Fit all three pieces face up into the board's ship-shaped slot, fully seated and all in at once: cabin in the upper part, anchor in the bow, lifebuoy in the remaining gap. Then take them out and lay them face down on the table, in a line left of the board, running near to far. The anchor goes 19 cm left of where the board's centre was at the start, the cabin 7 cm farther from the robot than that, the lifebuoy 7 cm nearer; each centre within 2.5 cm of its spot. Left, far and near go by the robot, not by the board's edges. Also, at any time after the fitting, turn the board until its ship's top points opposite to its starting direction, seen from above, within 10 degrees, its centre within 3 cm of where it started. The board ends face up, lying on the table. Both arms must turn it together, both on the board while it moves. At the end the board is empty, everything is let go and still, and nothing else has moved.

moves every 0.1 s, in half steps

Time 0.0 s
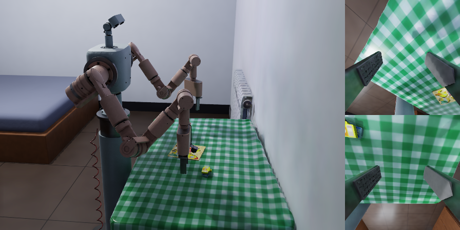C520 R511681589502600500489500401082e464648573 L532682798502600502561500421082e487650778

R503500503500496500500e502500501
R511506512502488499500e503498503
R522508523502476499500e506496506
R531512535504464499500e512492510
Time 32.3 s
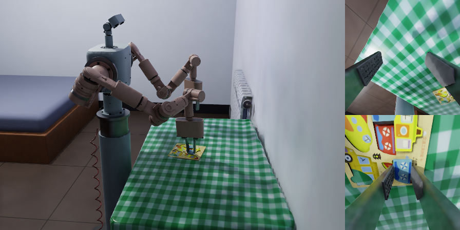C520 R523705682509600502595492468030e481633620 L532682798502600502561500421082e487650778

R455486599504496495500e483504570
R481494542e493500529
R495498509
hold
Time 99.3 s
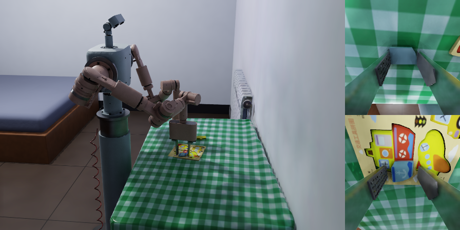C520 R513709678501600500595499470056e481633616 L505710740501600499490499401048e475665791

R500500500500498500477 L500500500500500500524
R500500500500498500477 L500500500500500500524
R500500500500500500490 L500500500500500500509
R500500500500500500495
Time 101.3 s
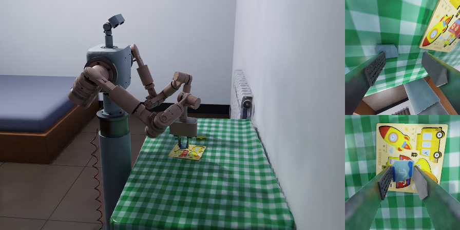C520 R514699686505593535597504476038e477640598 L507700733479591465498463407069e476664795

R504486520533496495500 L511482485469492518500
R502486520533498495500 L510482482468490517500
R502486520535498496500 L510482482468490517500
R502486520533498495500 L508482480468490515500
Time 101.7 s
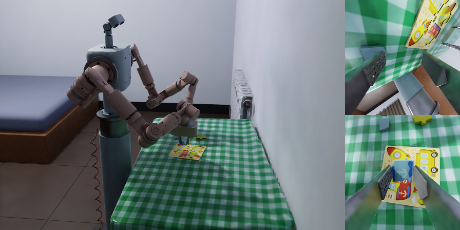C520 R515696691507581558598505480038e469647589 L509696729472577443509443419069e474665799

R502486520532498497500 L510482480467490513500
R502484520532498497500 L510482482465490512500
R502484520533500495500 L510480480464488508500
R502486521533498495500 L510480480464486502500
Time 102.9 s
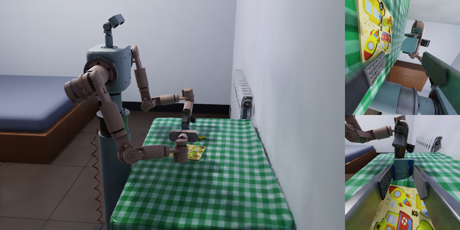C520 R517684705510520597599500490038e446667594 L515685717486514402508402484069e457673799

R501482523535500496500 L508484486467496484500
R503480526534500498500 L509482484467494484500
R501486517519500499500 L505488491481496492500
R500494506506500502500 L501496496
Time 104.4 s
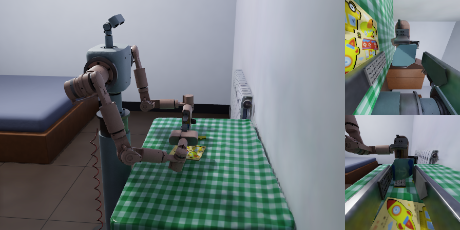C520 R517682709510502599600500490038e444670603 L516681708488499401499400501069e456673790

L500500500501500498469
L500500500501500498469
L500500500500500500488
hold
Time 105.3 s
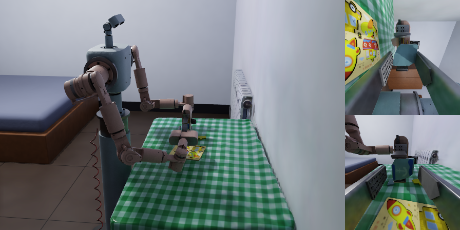C520 R517682709510502599600500490059e444670603 L516681708489500401499400500041e456673791

hold
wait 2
R498500491498500501500 L503502511504500499500
R495500482494500500500 L503504524508500500500
R496500478492500500500 L505506526510500501500
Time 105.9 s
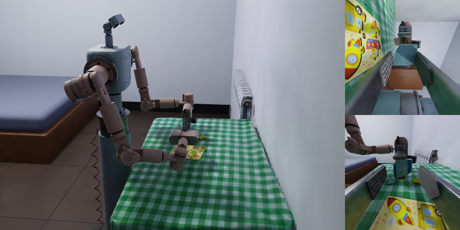C520 R517681707510504599599500490059e444670600 L516681711489503401499400497041e456673793

R497500476487500500500 L506512523521502500500e505500537
R495502475481500501500 L504518522532502499500e509500540
R495502475475500501500 L503522524538500499500
R495500475473498500500 L504522522540500500500
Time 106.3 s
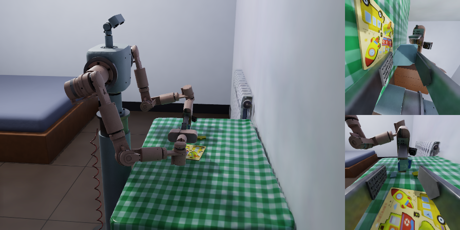C520 R516681702510519598599502490059e444668592 L517686716488526404501404474041e458673799

R494498477473498500500 L506520523539502497500
R496498478473500500500 L506518523537502496500
R497498476471500500523 L506520521539502497500
R497498476471500500523 L506520521539502497500
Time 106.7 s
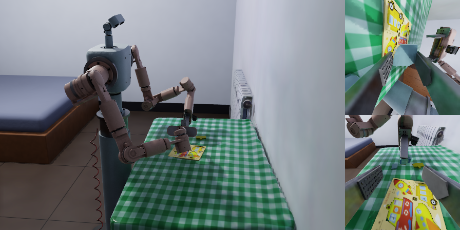C520 R514681698509538592599502489078e450662583 L517690720487552416500415447041e464671801

R497498476471498498507 L506518523539504497500
R495498475471498500500 L506516523539504497500
R497496476471498500500 L508516521539504495500
R496496478471498500500 L508518521539504495500
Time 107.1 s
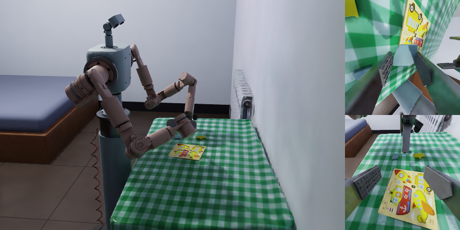C520 R513681693508557582599502490081e459654579 L519695726486575435498434425041e472666800

R496496478471500500500 L506518523537502495500
R496496478471498500500 L506516523538502493500
R496494478471498500500 L506516521538504493500
R498492479473498500500 L506516521536504492500
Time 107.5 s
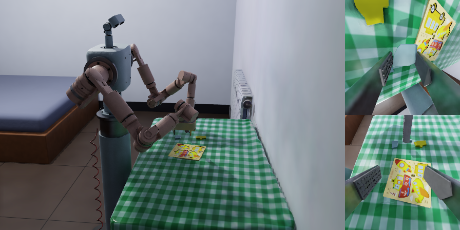C520 R512681688506573568599501490081e468646579 L520699731489590458494458410041e479662797

R498494480473498500500 L506516521536502490500
R497494482475500501500 L507514519535502490500
R497494489483498501500 L505508512523502494500
R499496489485498502500 L503508509518502495500
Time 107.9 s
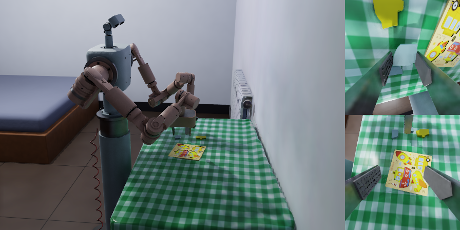C520 R511680684505583555600501490081e474639583 L521702735494597478491478403041e483659793

R498498487483500501500 L504512514523502492500
R497496489483500501500 L504510514523500492500e519484491
R498496491487500500500 L502510507514500494500e515488500
R499496496492498500500 L501512502507502496500
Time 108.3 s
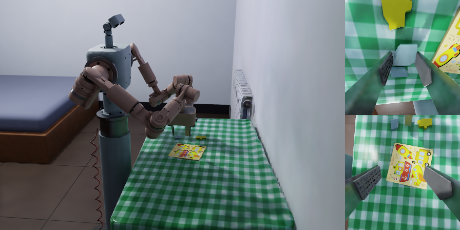C520 R510680682504589546600501490081e478634586 L521704736499600491490491401041e485657791

L501512504506500500500
R499500498496500499500 L501510502
L501510502502500499500
R499500498496500501500 L501510502505500497500
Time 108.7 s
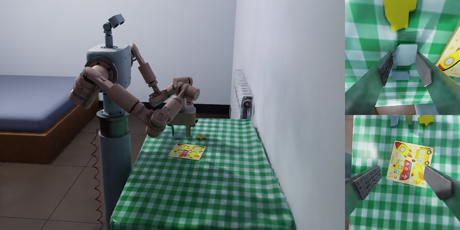C520 R510680681504590544600500490081e479633587 L522706737499600495490495401041e486657791

Re508486502 L499508502
R501498498 L500508500e508494509
R501498496496500499500 L500508500502500499500e509494511
L501506504
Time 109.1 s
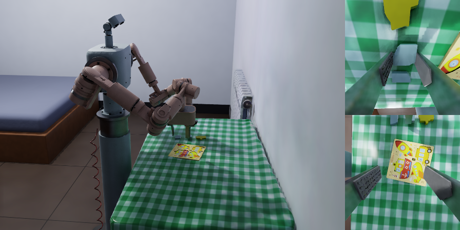C520 R510680681504591542600500490081e480631587 L521708737500600497490497401041e486656792

L501504502
R499500498498500501500 L502504501502500501500
L500506500
L500504500
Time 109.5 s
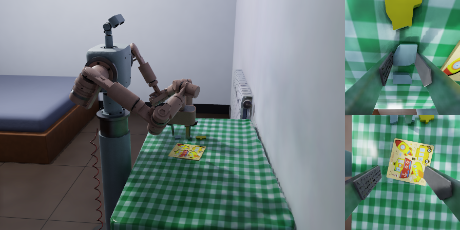C520 R510680680504591541600500490081e481630588 L522709738500600498490498400041e486656792

R499500498498500501500 L500504500502500499500
L500504500
L501504502
R499500498496500499500 L501504502502500499500
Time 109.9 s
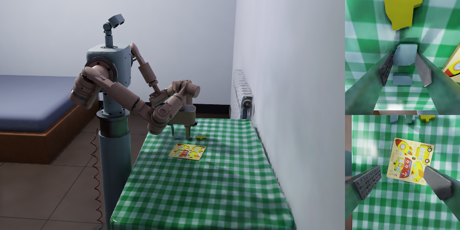C520 R510680680504592540600500490081e481630588 L522709738500600499490499400041e486656792

L500506500
L500506500
R501500498498500501500
hold
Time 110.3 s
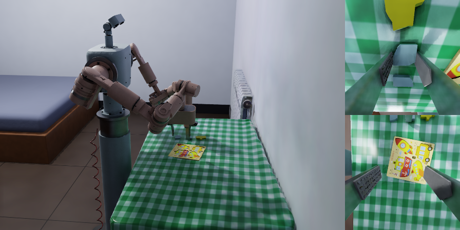C520 R510680680503592538599501490081e481630589 L522710738501600500490500400041e486656792

hold
hold
hold
L500500500502500501524
L500500500502500501524
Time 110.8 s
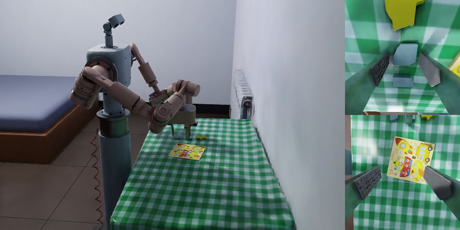C520 R510680680503592538600500490081e482629589 L522711739501600501490501400060e486656791

L500500500500500500509
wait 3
L500498500
L500494500
L500480500
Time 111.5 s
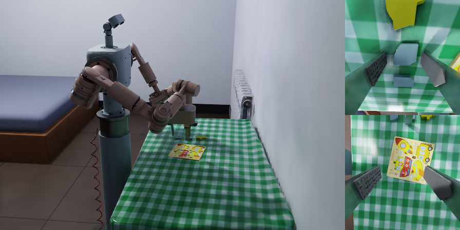C520 R510680680503593538600501490081e482629589 L522710739501600501490501400065e487656791

L501468498
L501444498500500500518
L501426498500500500518
L503418497499502498506
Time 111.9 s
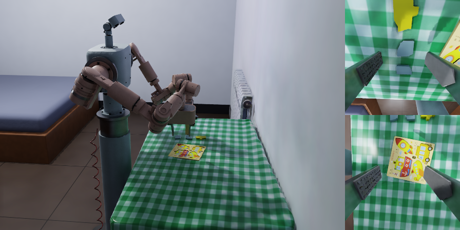C520 R510680680503593538600501490081e482629589 L522700739500600502491502400082e489652789

L501418496
L501452498
L502486499e510488501
Le506494506
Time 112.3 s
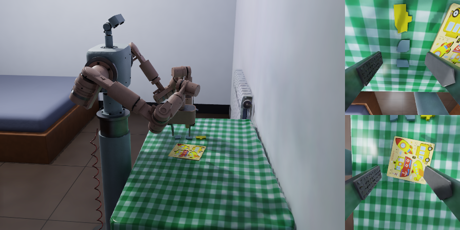C520 R510680680503593538600501490081e482629589 L522689738502600500490501401082e493648786

hold
hold
hold
hold
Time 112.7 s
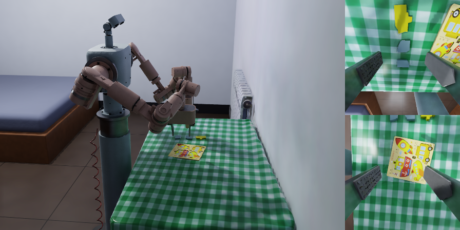C520 R510680680503593538600501490081e482629589 L522689738502600500490501401082e493648787

hold
hold
hold
hold
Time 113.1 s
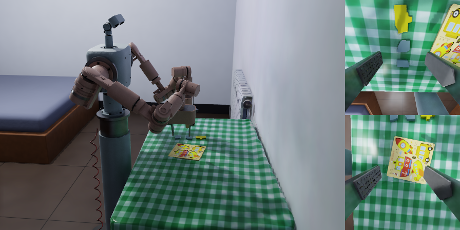C520 R510680680503593538600501490081e482629589 L522689738502600500490501401082e493648787

hold
hold
hold
hold
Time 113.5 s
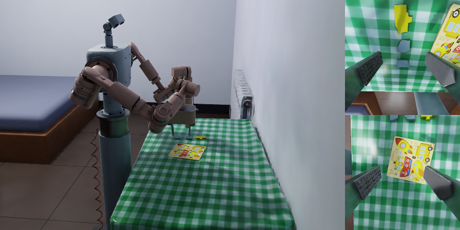C520 R510680680503593538600501490081e482629589 L522689738502600500490501401082e493648787

done
